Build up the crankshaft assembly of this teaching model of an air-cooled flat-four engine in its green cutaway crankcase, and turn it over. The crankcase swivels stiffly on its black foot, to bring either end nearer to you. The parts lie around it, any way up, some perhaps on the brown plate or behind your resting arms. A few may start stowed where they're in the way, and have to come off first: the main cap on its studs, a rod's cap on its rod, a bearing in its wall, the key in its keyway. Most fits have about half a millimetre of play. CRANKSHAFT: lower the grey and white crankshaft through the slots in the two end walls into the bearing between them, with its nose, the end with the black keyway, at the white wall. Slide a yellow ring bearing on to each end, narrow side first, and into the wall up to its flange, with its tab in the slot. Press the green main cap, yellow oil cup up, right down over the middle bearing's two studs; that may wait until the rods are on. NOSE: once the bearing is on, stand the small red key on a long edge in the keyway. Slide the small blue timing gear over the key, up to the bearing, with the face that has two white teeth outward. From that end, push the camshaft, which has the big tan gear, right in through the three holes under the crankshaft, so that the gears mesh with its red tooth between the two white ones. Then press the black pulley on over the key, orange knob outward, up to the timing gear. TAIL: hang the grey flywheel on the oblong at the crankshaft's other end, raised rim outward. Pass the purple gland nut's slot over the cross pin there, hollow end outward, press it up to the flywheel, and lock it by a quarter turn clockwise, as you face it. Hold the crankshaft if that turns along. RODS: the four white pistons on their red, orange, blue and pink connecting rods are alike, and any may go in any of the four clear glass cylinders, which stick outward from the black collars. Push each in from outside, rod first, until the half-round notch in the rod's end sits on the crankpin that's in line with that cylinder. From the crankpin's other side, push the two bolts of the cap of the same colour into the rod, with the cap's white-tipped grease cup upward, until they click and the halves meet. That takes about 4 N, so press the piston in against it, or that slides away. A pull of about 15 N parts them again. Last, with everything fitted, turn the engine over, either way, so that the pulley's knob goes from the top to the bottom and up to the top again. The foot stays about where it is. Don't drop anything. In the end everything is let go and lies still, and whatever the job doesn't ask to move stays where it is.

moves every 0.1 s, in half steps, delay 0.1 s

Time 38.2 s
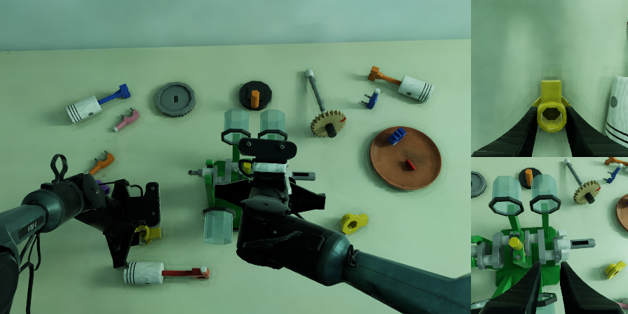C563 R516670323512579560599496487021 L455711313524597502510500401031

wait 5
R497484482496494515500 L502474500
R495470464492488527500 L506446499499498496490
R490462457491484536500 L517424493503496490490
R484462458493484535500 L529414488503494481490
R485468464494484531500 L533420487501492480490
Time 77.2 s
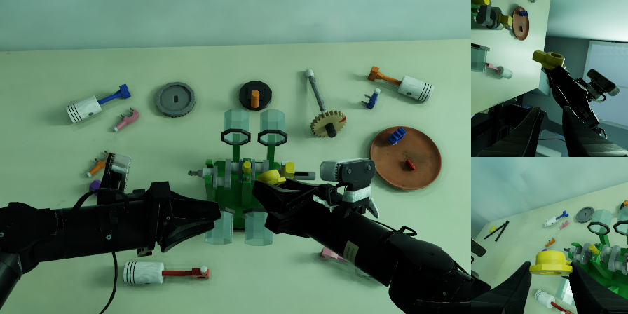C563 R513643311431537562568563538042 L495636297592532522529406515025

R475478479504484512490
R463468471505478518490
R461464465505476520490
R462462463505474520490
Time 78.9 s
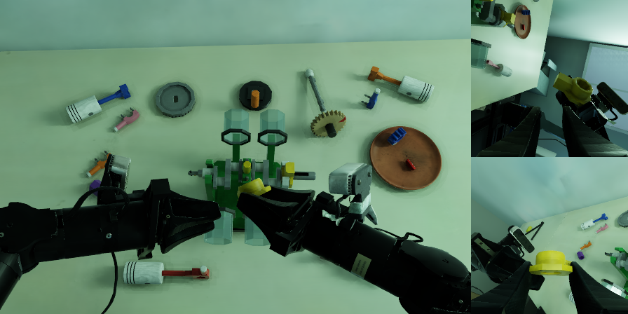C563 R507630302416517552546573551042 L495636297592532522527407523025

R572480508489526520490 L501482496472488488500
R560488508490522516490 L501482496478490489500
R559488502489522520490 L501480496474490488500
R564488497485520524490 L499478496470488486500
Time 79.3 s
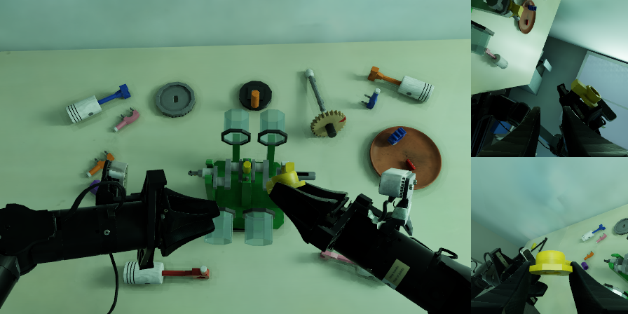C563 R517624302421508561542580544042 L495635297592532523521410538025

R549490487482514531490 L501474494463486483500
R523492480479504533490 L501472492461486481500
R486496476479490533490 L503472492461488481500
R460494472481480533490 L503472492461488481500
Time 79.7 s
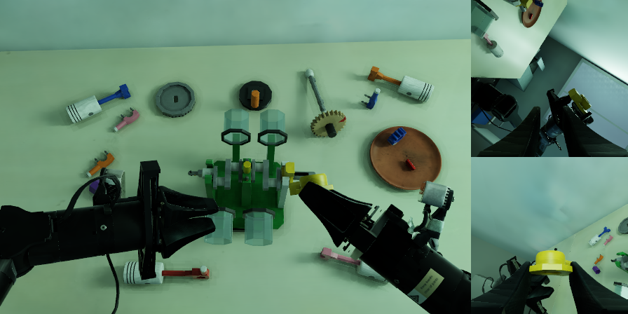C563 R523621300424500565529590534042 L495633296592530524512419557025

R441490472483478533490 L503472492461488481500
R438492479482480531490 L501474490463488481500
R450502491485488522490 L501478492474492486500
R472506500492494511490 L503478492471492484500
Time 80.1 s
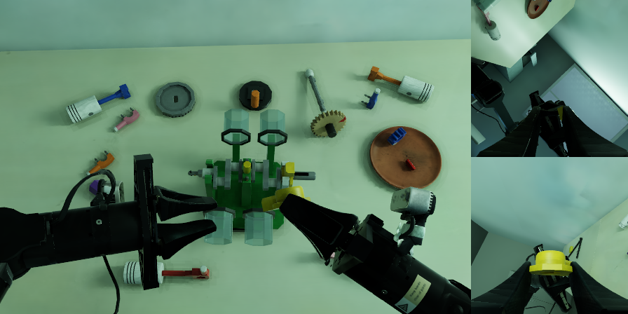C563 R515617294417490556507596528042 L495630295593527524501432574025

R488508504 L503476492467490483500
R495512505 L503474492463490481500
R495514505 L503472492461490481500
R495514505 L505472491461490481500
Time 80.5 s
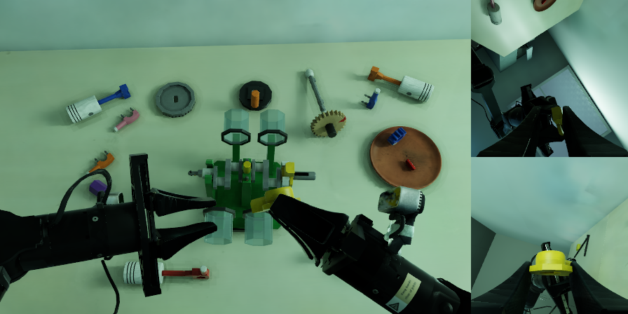C563 R513617294417487554502596526042 L495627295594525525492447585025

R495514505 L507472491459490480500
R497512505 L513478494469492484500
R498510502 L518484495478494487500
R500506502 L518488501487494492500
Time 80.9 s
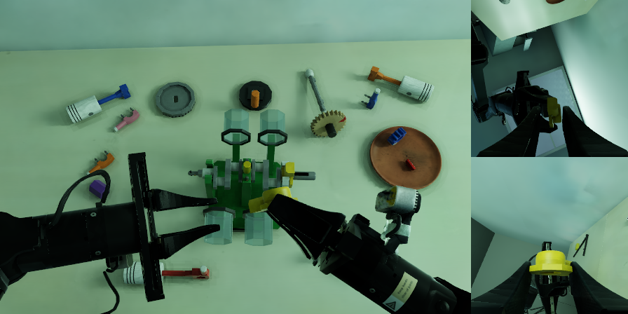C563 R512618294417488554503597526042 L497625293595522524485467593025

L517490506491494493500
L517492508491494493500
L515494508491496493500
L511496508493496495500
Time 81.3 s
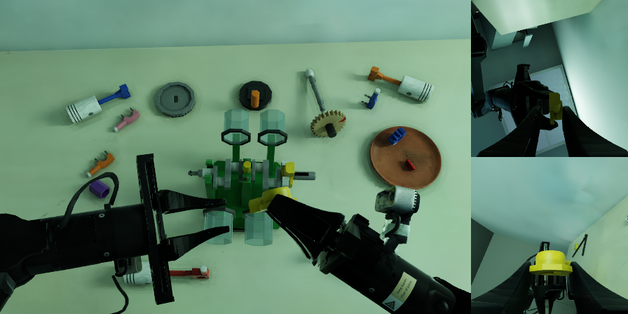C563 R512618295417488554503597526042 L499624293595521524483471594025

L507498507495496497500
L505498505
L503498506
L503498506
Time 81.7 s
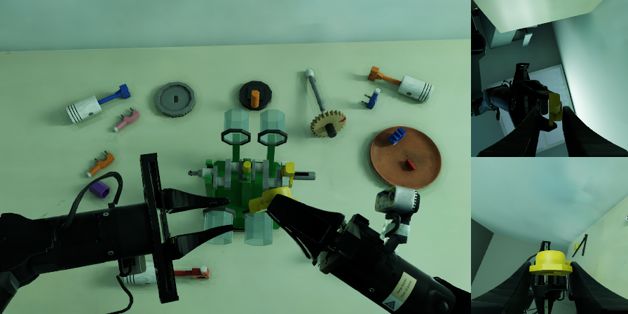C563 R513618295417488554503597526042 L500624293595521524482473595025

L503498506
L501498506
hold
hold
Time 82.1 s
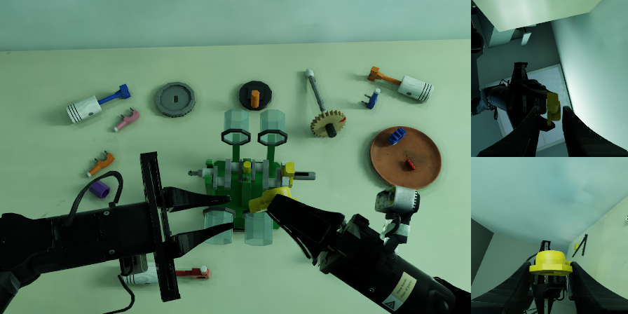C563 R513618295417488554503597526042 L500623294595520525481474595025

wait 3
L515500504
L527500506
L532498510
L527500508
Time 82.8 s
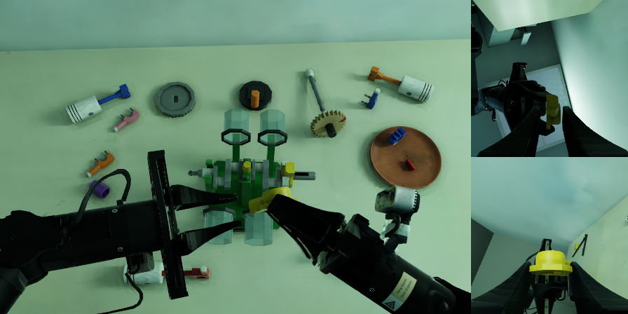C563 R513618295417488554503597526042 L503623295595520525481475595025

L521500507
L519502505
L517502504
L517502504
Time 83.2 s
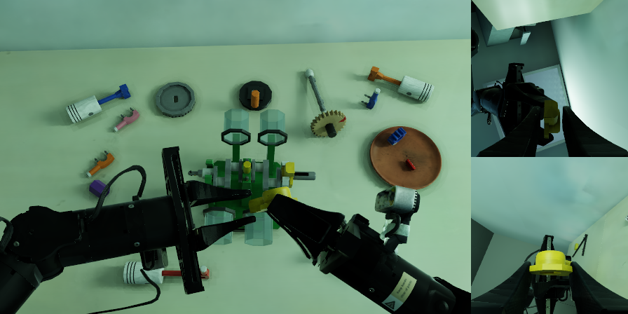C563 R513618295417488554503597526042 L507624296595520525480476595025

L517502504
L512500502
L508500501
hold
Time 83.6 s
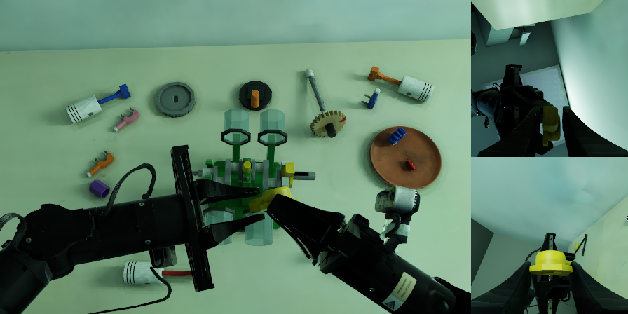C563 R513618295417488554503597526042 L509624297594520526479476595025

hold
hold
L500498498504500501487
L500498498502500502487
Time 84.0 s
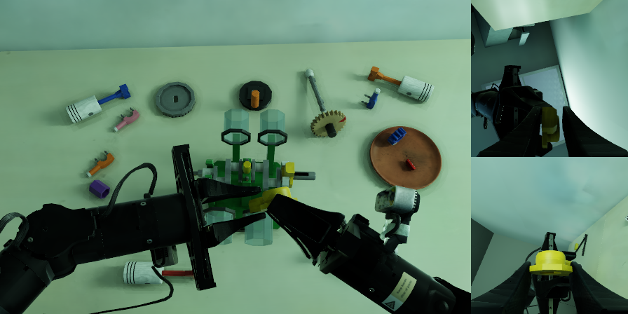C563 R513618295417488554503597526042 L509625297594520526479475595022

L500498500502500500494
hold
hold
hold
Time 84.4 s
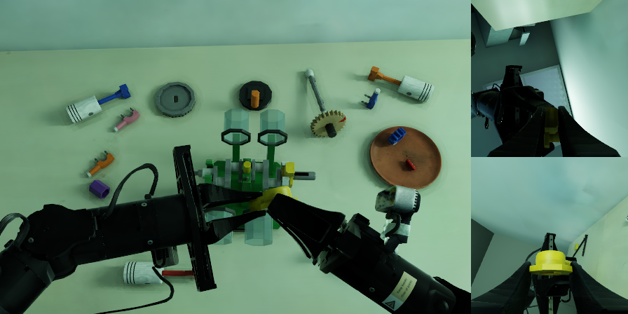C563 R513618295417488555503597526042 L510625297595520526480475595015

L498498500500500500485
L498498500500500500485
L498498500500500500486
hold
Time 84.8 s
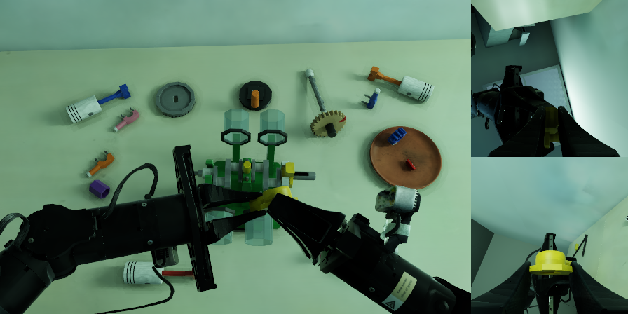C563 R513618295417488555503597526042 L510624297595520526480475595015

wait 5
R500500500500500500514
R500500500500500500510
R500500500500500500507
hold
hold
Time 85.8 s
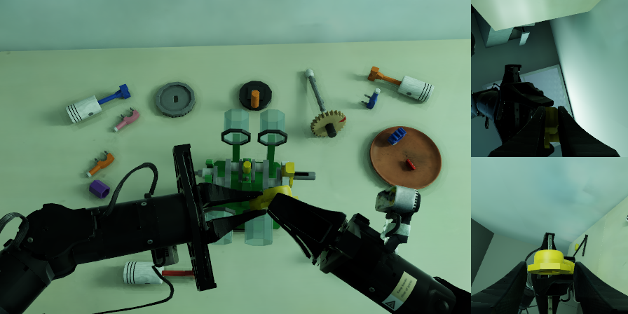C563 R513618295417488555503597526052 L510624297595520526480474594015

hold
R509502493
R518502487
R524508484
R526506484
R522504485
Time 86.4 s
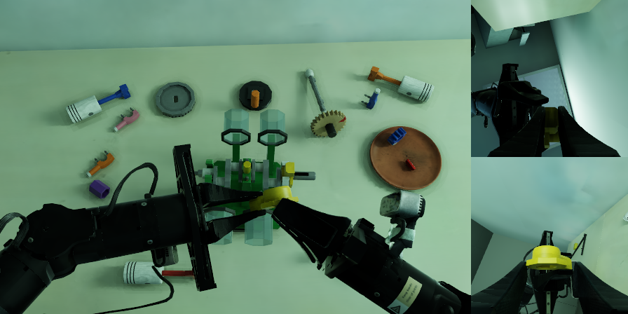C563 R514619293417489554504597525051 L510624297594520526480474594015

R520502487
R521502489
R521500489
R521498489
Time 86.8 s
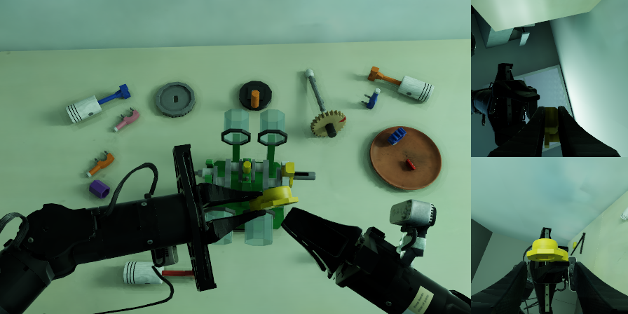C563 R517620291417490554504597525051 L510624297594520526480474594015

R515498494
R512496498
R508496501
R506496501
